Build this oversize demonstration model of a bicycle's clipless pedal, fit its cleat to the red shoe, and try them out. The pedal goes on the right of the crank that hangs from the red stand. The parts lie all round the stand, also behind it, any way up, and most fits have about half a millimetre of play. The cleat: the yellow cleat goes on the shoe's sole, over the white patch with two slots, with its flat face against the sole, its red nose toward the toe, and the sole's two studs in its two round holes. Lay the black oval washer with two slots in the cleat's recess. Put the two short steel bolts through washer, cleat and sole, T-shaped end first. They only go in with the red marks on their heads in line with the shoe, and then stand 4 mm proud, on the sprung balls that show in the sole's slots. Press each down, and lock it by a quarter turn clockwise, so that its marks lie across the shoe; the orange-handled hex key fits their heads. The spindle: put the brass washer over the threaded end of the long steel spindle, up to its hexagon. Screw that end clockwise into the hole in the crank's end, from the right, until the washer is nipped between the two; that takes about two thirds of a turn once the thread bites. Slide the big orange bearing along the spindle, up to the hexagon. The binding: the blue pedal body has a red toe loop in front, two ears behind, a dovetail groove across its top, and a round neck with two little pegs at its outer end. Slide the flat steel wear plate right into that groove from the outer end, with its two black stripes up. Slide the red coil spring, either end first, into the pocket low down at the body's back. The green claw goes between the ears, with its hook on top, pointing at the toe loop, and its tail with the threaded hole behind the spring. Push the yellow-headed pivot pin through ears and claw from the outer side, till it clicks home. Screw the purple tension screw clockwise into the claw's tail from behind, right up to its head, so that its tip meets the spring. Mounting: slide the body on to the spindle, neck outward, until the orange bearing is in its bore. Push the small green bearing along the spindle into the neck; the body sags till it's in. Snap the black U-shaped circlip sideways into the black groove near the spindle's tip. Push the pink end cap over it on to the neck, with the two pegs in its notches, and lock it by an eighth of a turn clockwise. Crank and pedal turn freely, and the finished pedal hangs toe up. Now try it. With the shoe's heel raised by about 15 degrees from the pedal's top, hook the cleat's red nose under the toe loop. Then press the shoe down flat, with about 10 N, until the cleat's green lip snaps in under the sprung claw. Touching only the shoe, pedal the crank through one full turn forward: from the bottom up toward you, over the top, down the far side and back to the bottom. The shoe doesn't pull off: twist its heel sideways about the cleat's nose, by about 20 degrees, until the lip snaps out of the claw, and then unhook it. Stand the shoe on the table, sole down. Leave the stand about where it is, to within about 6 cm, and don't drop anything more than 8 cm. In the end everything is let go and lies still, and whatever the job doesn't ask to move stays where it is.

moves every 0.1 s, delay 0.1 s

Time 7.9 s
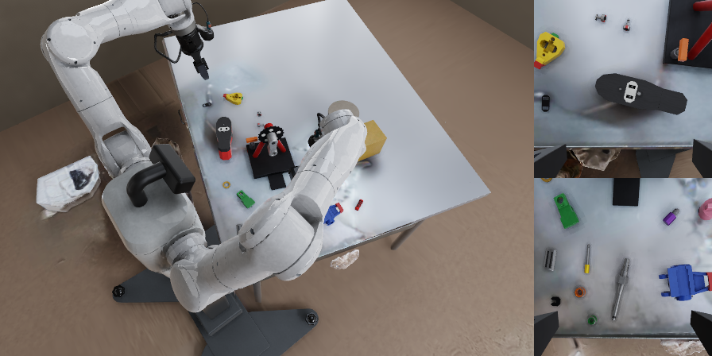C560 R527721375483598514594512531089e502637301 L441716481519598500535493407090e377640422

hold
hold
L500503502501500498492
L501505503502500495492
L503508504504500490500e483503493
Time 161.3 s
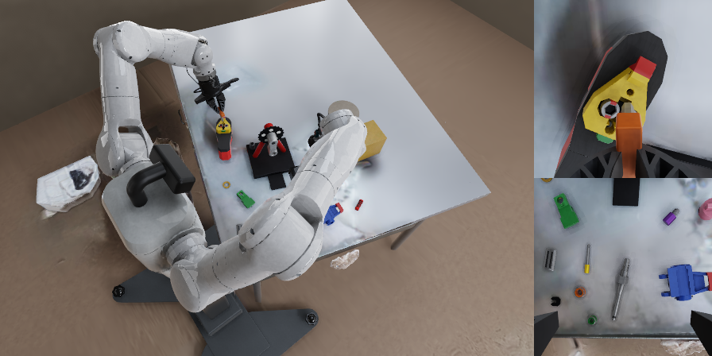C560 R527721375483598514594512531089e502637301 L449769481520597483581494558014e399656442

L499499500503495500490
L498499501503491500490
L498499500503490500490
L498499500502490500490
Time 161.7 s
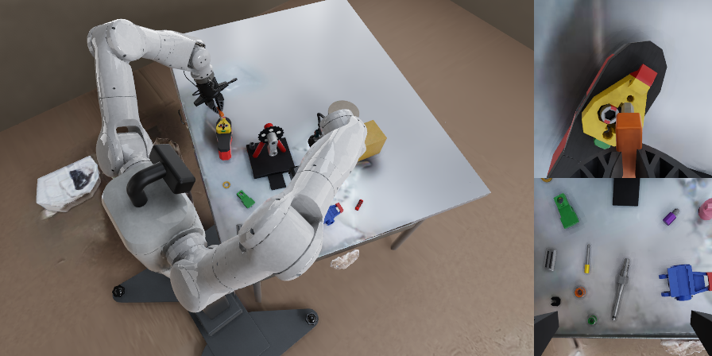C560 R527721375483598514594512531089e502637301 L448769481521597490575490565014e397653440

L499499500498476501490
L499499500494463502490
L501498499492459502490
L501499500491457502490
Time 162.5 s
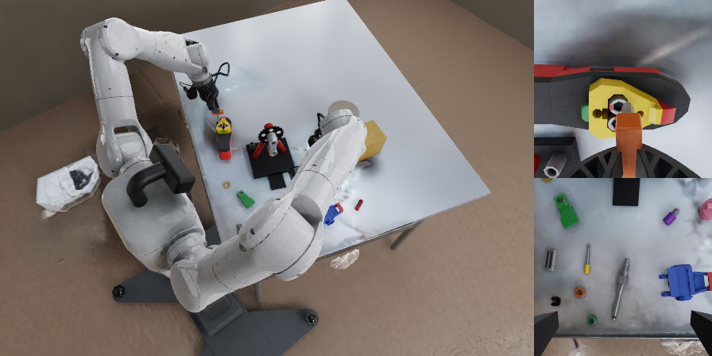C560 R527721375483598514594512531089e502637301 L447768481521598495476511596014e393652439

L502499500494473501490
L503499499496483500490
L501500501499492500490
hold
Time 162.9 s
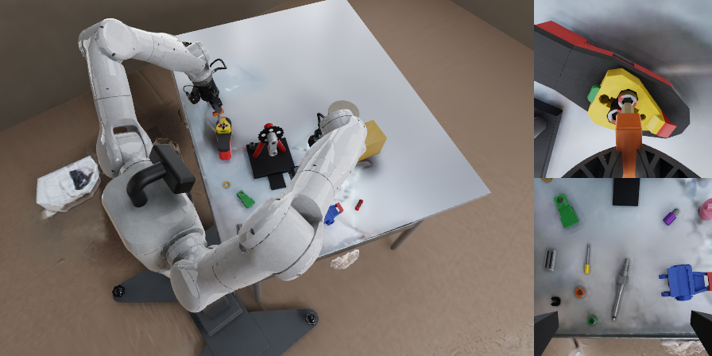C560 R527721375483598514594512531089e502637301 L448768481522597494443518580013e391653439

hold
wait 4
L501501500499498501490
L501502500499497502490
L501504500499497503490
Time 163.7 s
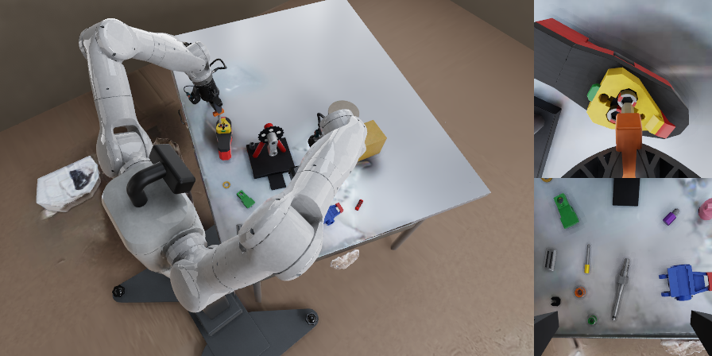C560 R527721375483598514594512531089e502637301 L448768481522597495441517579014e392653439

L501504499498497503490
L500504499
L500504499e510497499
L500503499e510496498
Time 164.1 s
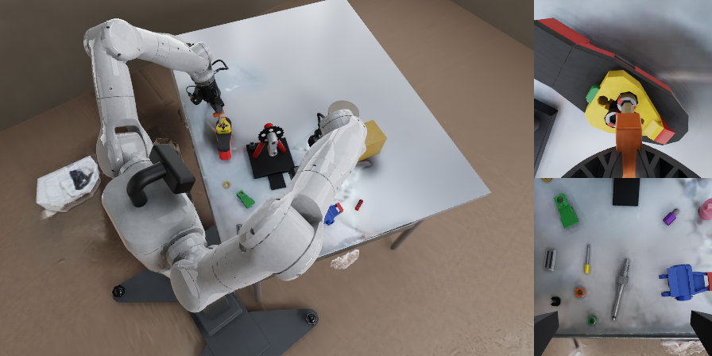C560 R527721375483598514594512531089e502637301 L448770481519598494438517577014e395653440

L499503499
L499504499
L500504499
L500504499
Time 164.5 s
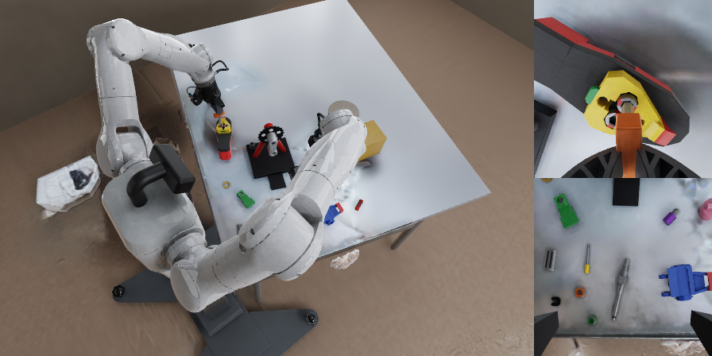C560 R527721375483598514594512531089e502637301 L448771481519598494438517577014e397652440

L500504499
L501503498
L501503498
L501503498
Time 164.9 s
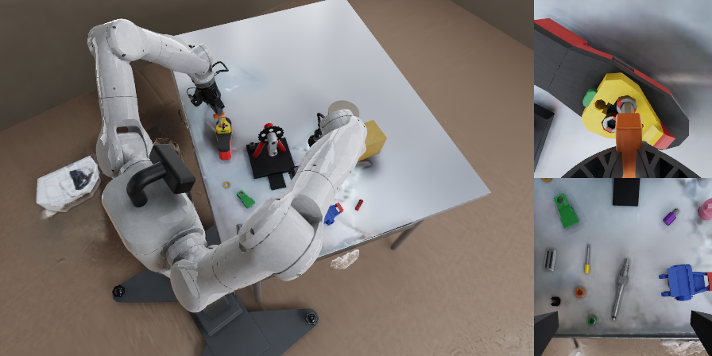C560 R527721375483598514594512531089e502637301 L448772481519598494438516577014e397653440

L501503498e505499499
L501503498e505498499
L499503499
L499503499
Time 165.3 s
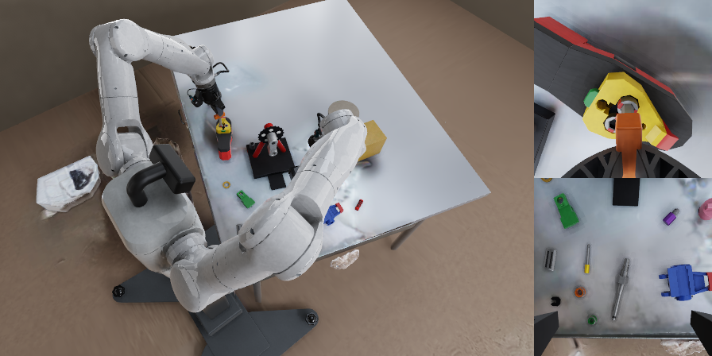C560 R527721375483598514594512531089e502637301 L448772480519598494438517577014e399653440

L499503499
L500504499
L500504498
L500504498
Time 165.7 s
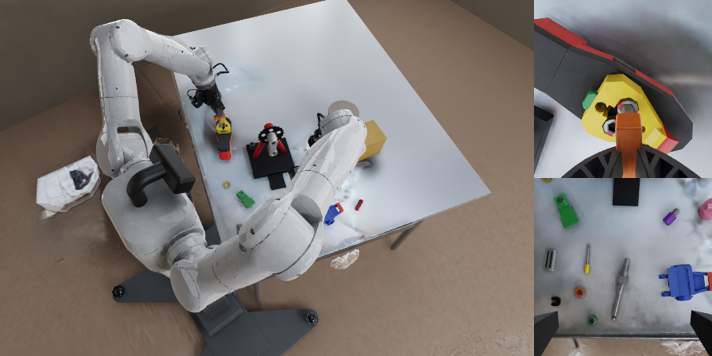C560 R527721375483598514594512531089e502637301 L448773480519598494438517577014e399653440

L500502499
L500502499
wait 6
L499500498500503499490
L499500498500506498490
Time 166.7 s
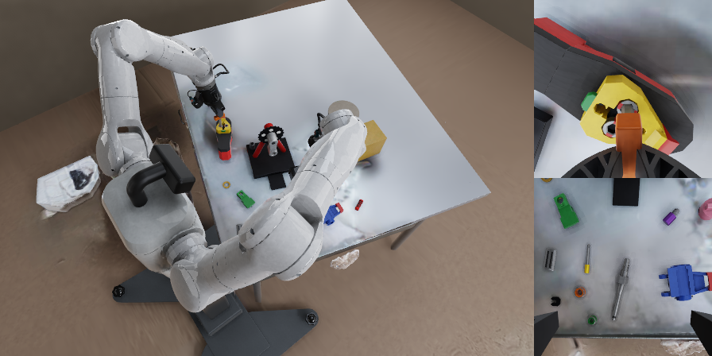C560 R527721375483598514594512531089e502637301 L448774480519598494439517578014e399653440

L499500498500512497490
L499500499500516497490
L499500499499517497490
L500500499500518496490
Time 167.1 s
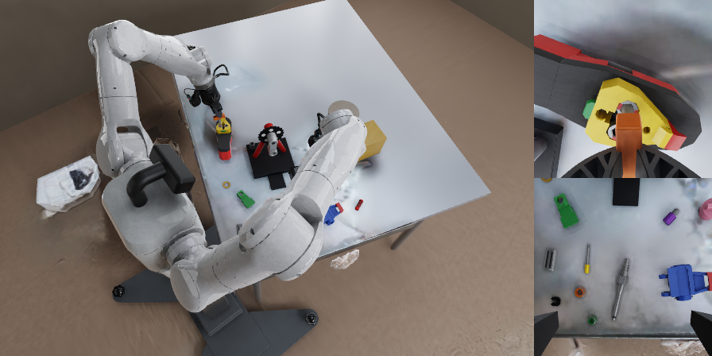C560 R527721375483598514594512531089e502637301 L448774480522597490456519588014e397655441

L500501500500518496490
L499501499500517497490
L499501500500517497490
L500500500500518496490
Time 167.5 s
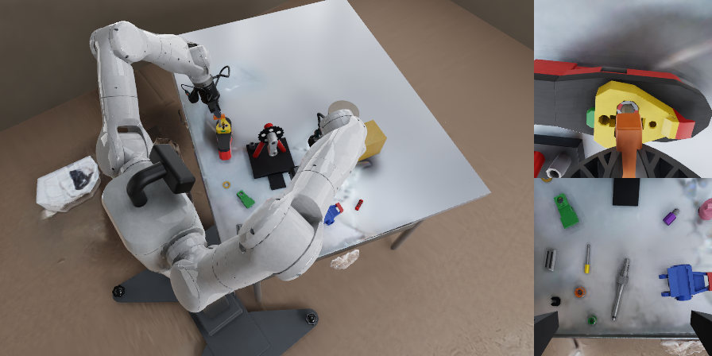C560 R527721375483598514594512531089e502637301 L448774479524596484483520596014e397657443

L499501500500518497490
L499501499500517497490
L500501500500517497490
L499501500500518497490
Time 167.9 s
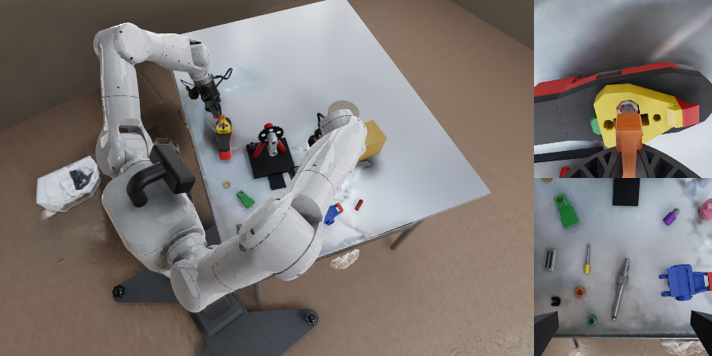C560 R527721375483598514594512531089e502637301 L448773479524595478510520597014e398659444

L499501500500518497490
L499501500500518497490
L500501500500518496490
L500501500500517496490
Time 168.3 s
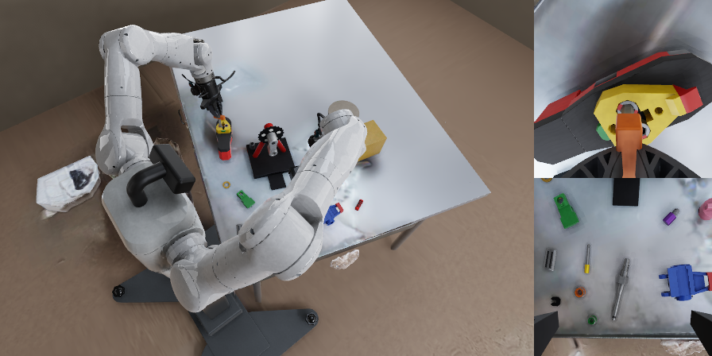C560 R527721375483598514594512531089e502637301 L448773479522593472538518591014e400662446

L499501500500517497490
L499501500500518497490
L499501500500518497490
L499501500500518497490
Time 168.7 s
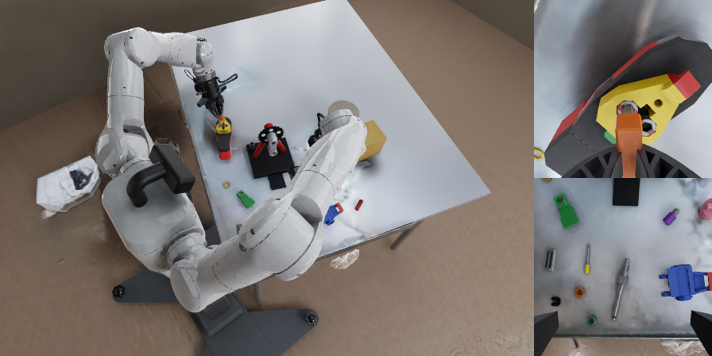C560 R527721375483598514594512531089e502637301 L448773479519592466562515577014e402665447

L500501500500518497490
L500501500500518497490
L500501500500518497490e502508503
L499501500501517497490e502508503
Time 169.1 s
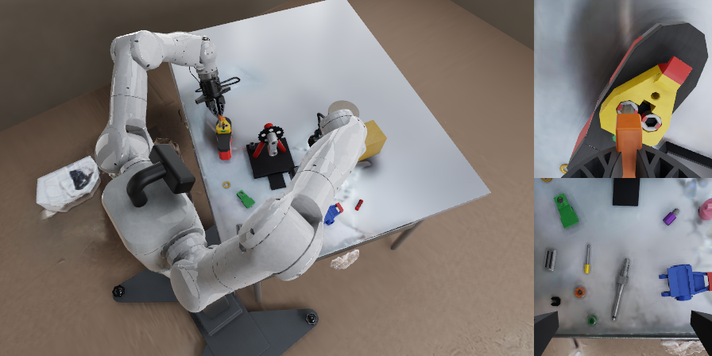C560 R527721375483598514594512531089e502637301 L448773479514591462581512557014e404667448

L500501500500509497490
hold
L500500500500497501490
L500498500500494502490
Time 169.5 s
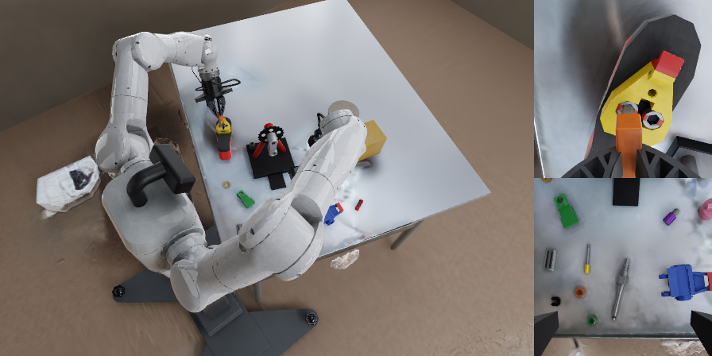C560 R527721375483598514594512531089e502637301 L448774479512591461587509548014e405669449

L500495501500496501490
L500493502
L500491502
L500489503
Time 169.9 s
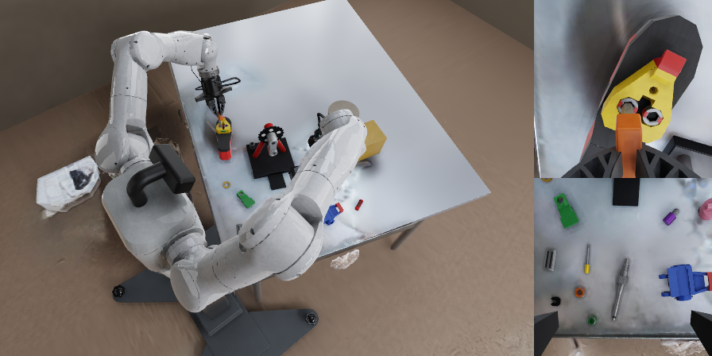C560 R527721375483598514594512531089e502637301 L448772479512591461585511552014e404668449

L500489503
L500490504
L500494503
L501497502
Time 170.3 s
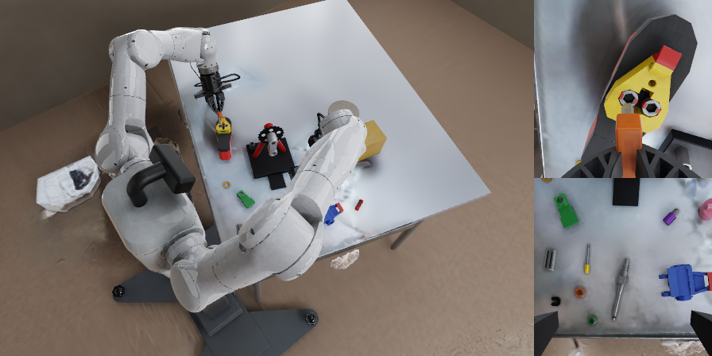C560 R527721375483598514594512531089e502637301 L447768479512591461585511552014e403667448

hold
hold
L505495497501501500490
L510492494502503500490
L513492493503504499490
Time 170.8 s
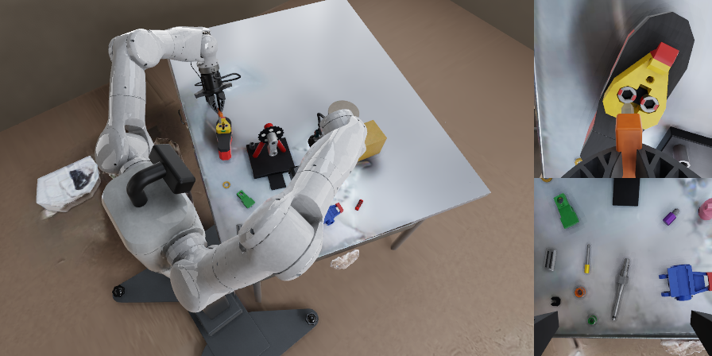C560 R527721375483598514594512531089e502637301 L449767479512591461585510551014e404666448

L513493493503503499490
L512493492502503500490
L512493493502504500490
L513494493502504500490
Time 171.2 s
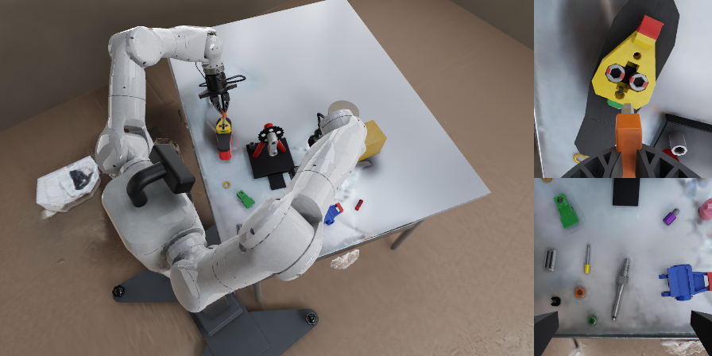C560 R527721375483598514594512531089e502637301 L453765476511593464588508547014e405662446

L512494493502503500490
L512496492502503499490
L512497492502503499490
L513497492502504500490
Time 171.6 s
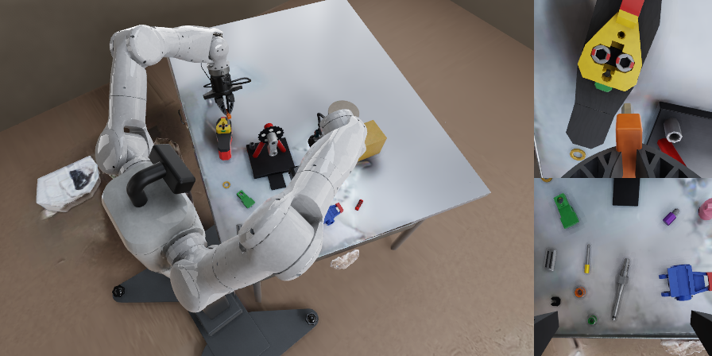C560 R527721375483598514594512531089e502637301 L458763473510594466590507544014e407660444

L513497492503504500490
L513498492503503500490
L513498491502503499490
L513498492502504499490
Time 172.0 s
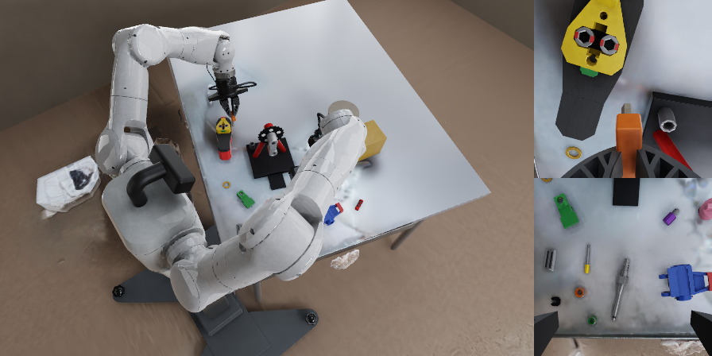C560 R527721375483598514594512531089e502637301 L463763470508595469592505540014e410658443

L512500492502504500490
L513502492502504500490
L512505491502504500490
L512505491502503500490
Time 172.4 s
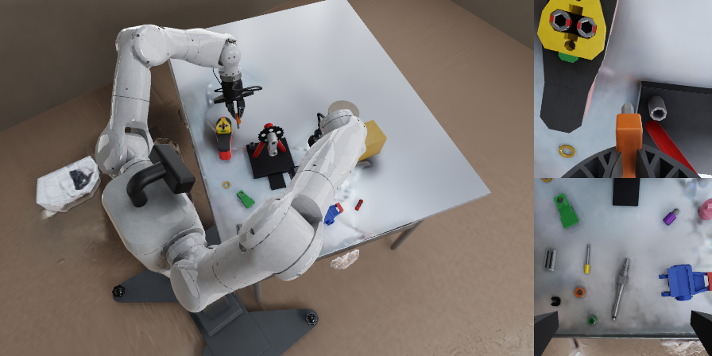C560 R527721375483598514594512531089e502637301 L468763467508595471594503535014e413657442

L511505491502503500490
L511505492502504500490
L510504493502503500490
L509506493501502500490
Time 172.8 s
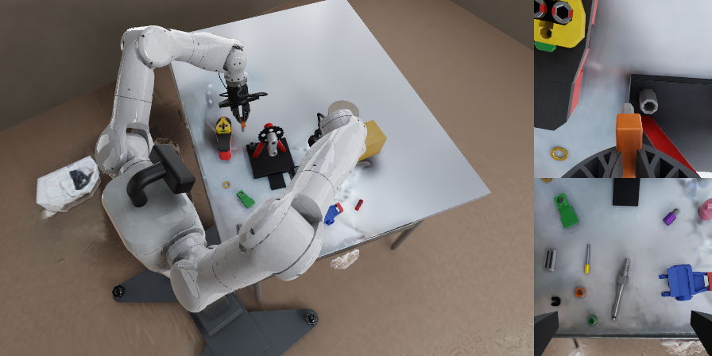C560 R527721375483598514594512531089e502637301 L472764464507596473595502531014e416656441

L507507494501502500490
L506508495501502500490
L506507495501502500490
L505506495
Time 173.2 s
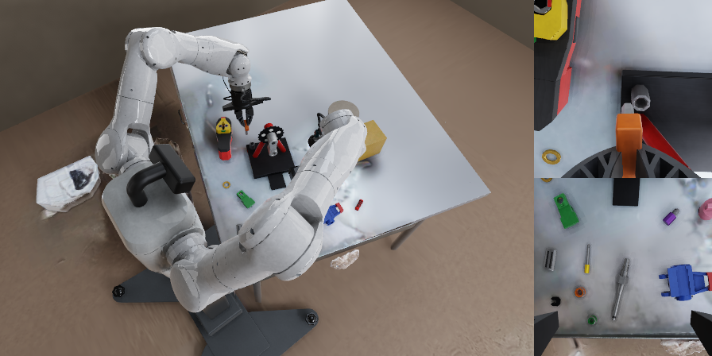C560 R527721375483598514594512531089e502637301 L476767462507597475596501529014e419657440

L505506496501502501490
L504505497
L504505497
L504504498501501500490
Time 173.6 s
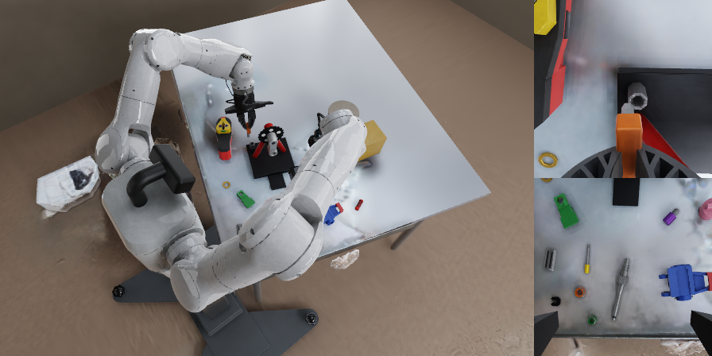C560 R527721375483598514594512531089e502637301 L477769460505597476596501527014e422658440

L504504497
L504503497
L502503498500501500490
L502503498
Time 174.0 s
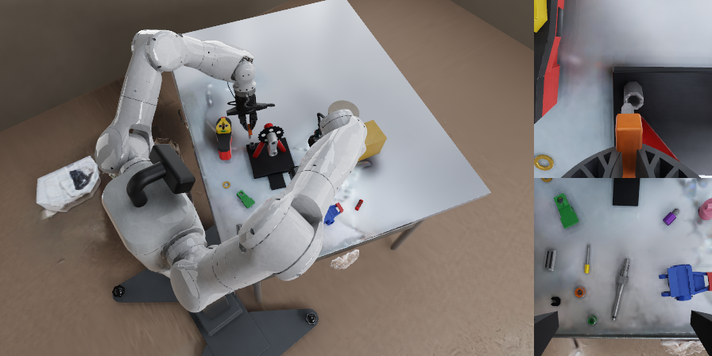C560 R527721375483598514594512531089e502637301 L478770460505597477597501526014e423658439

L503503498
L503503498501501500490
L503503499
L502503498
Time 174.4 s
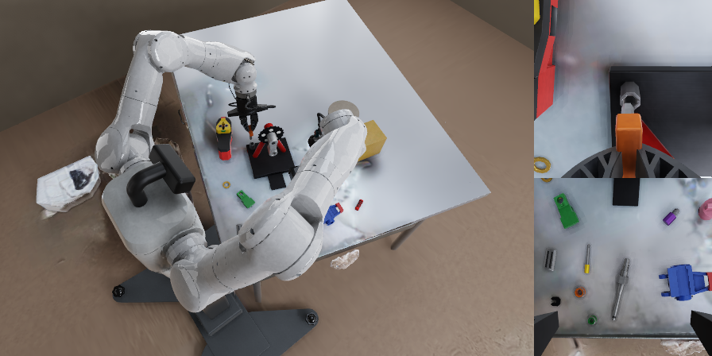C560 R527721375483598514594512531089e502637301 L479771459505597477597501525014e424658439

L502503498
L502503498500501500490
L503503498
L503503498
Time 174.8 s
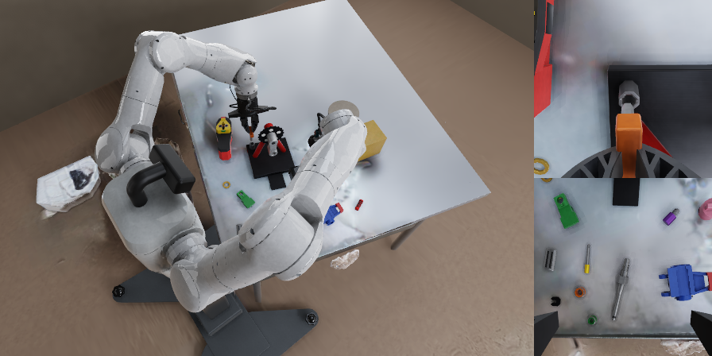C560 R527721375483598514594512531089e502637301 L480773459505597477597501524014e425659439

L502503498501501500490
L501502499
hold
hold
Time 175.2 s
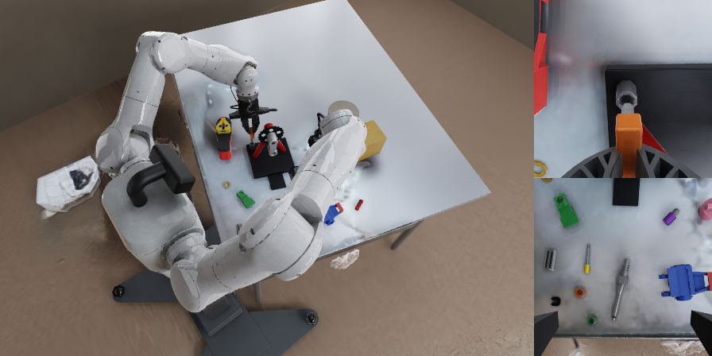C560 R527721375483598514594512531089e502637301 L481773458505597478597501524014e426659439

hold
L500502500
L500503500
L500504499
L500504499
